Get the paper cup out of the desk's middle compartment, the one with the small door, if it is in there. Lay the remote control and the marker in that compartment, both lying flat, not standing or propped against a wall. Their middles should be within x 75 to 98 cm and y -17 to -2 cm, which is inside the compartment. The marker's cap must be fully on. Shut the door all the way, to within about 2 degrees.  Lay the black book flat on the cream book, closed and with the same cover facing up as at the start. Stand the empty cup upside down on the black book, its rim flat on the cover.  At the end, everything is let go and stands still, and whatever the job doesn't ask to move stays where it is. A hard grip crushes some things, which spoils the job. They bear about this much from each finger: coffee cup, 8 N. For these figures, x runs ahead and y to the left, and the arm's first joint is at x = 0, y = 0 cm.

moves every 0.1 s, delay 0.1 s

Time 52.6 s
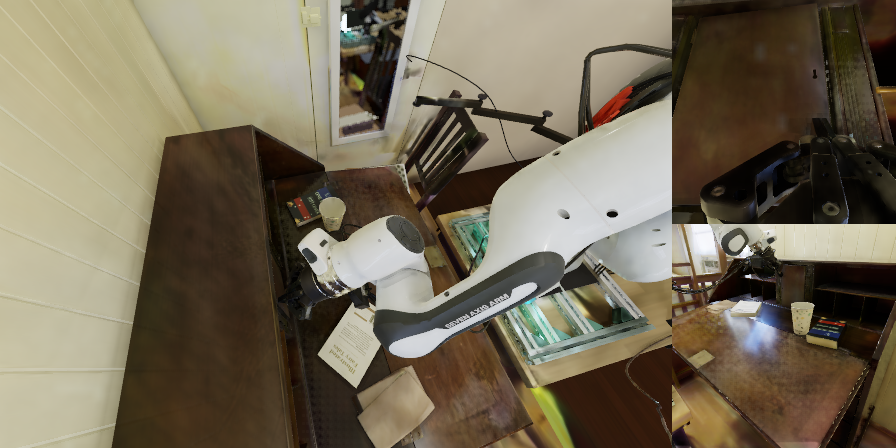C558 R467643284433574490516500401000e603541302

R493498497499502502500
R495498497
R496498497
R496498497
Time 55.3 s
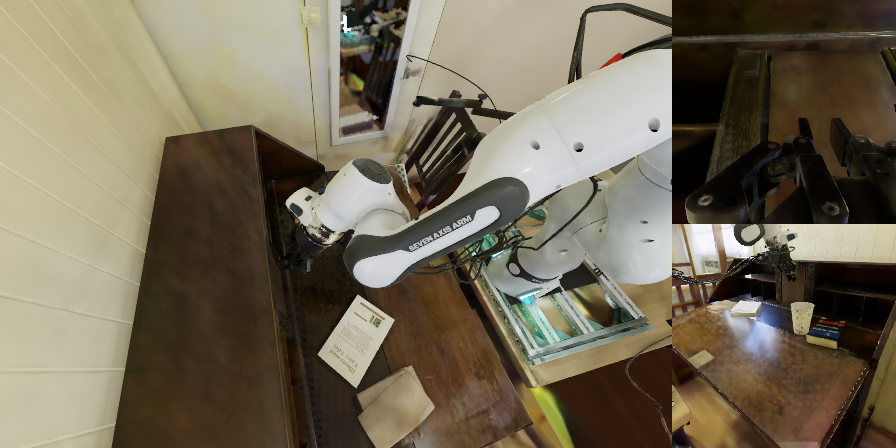C558 R467645312448585487523499403022e602540313

R494513528498491494508
R492516532497489494507
R493513525497491495500
R492513527497491497508
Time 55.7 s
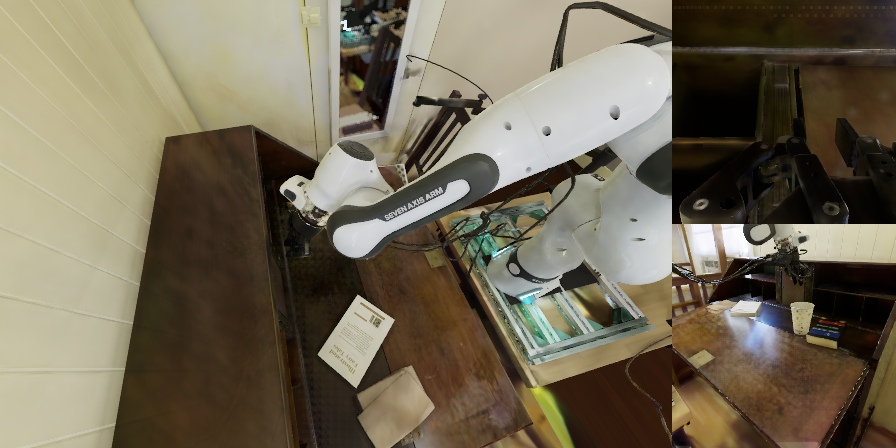C558 R466650322454587484529497404030e598543317

R492514527497491497508
R491516531496490497508
R493512523496492498500
R492512526496492499507
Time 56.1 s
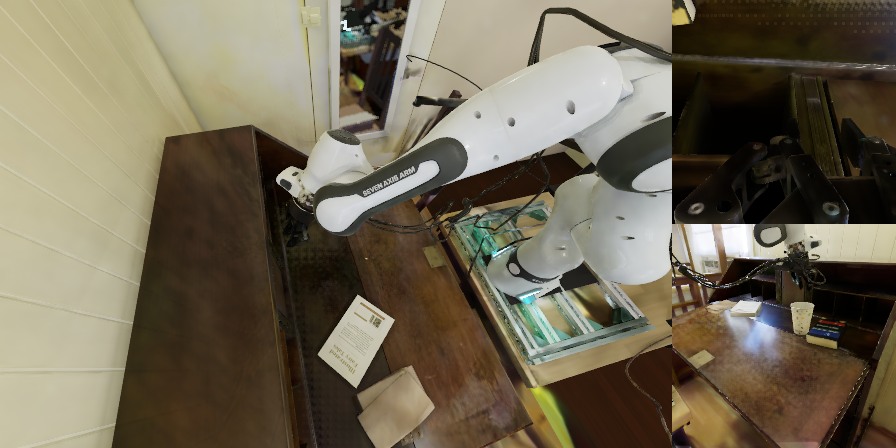C558 R464654333457588480534496406038e594546322

R491513527496492499507
R490515531496491500505
R492511523496492500500e488516525
R491513526496492500508e488518527
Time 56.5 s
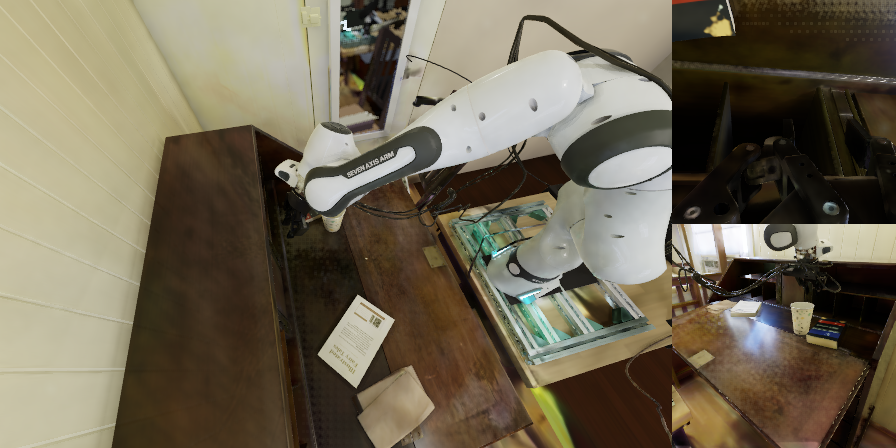C558 R462659343458588478539495408045e590551327

R490514527495492501508
R489515533496491501506
R491511525496493501500
R490512526496493501506
